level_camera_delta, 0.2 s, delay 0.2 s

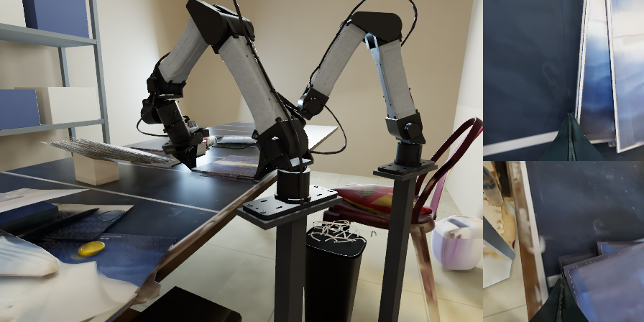R 46 216 769, -56 71 -43, -76 -24 60, 0. L -139 216 856, 32 93 19, 86 -20 -46, 0. Camera 230, 0 23 97, 100 0 0

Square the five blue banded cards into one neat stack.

R475501503502502501500 L524502470498504486500
